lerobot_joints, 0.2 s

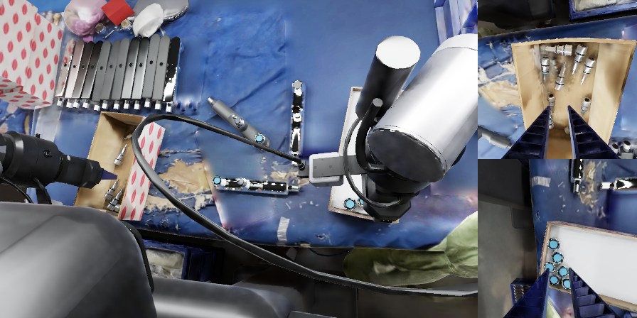R joints -50 -95 38 -134 -107 83 -126, 213 -249 124, -17 20 -96, 99 3 -17, 29. L joints -78 109 -82 -136 -81 -61 54, 240 291 93, -3 -10 -99, 17 98 -11, 27. Camera 143 -204 707, 21 30 -93, 6 -96 -29
{"right_j1.pos": -50.1, "right_j2.pos": -94.8, "right_j3.pos": 37.6, "right_j4.pos": -133.8, "right_j5.pos": -107.5, "right_j6.pos": 82.7, "right_j7.pos": -126.4, "right_grip.pos": 28, "left_j1.pos": -78.3, "left_j2.pos": 108.7, "left_j3.pos": -81.6, "left_j4.pos": -136.1, "left_j5.pos": -81.3, "left_j6.pos": -60.9, "left_j7.pos": 53.5, "left_grip.pos": 26}

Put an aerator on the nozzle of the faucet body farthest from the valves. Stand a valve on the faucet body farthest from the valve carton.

{"right_j1.pos": -49.5, "right_j2.pos": -94.1, "right_j3.pos": 38.3, "right_j4.pos": -134.3, "right_j5.pos": -106.1, "right_j6.pos": 82.0, "right_j7.pos": -125.8, "right_grip.pos": 28, "left_j1.pos": -76.7, "left_j2.pos": 107.5, "left_j3.pos": -83.2, "left_j4.pos": -136.2, "left_j5.pos": -84.0, "left_j6.pos": -58.6, "left_j7.pos": 52.5, "left_grip.pos": 26}
